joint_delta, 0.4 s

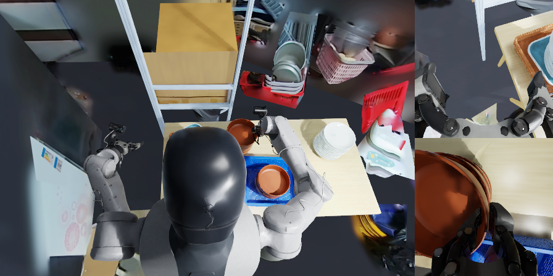R joints -38 -43 47 -83 -27 22 70, 531 -314 161, 37 10 -93, 2 -99 -10, 10. L joints 83 -85 -116 -118 61 -34 -70, 457 339 253, 78 -23 -58, -28 -96 -1, 121. Camera -43 -7 1246, 45 -3 -89, -3 -100 2

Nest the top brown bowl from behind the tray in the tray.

R429645566343577528515490
